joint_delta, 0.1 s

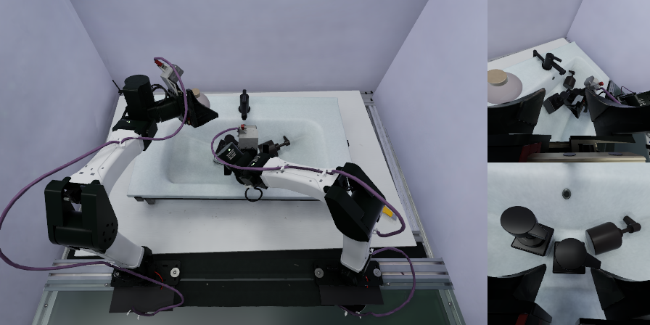R joints 53 109 76 -23 38 40, 341 1 87, 78 -1 -63, 1 -100 3, 92. L joints -8 91 71 7 52 -16, 419 118 275, 53 -84 -14, -72 -53 46, 87. Camera -112 12 854, 51 0 -86, 0 -100 0

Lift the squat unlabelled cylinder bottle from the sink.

R504507509472501504501 L500500500500500500501
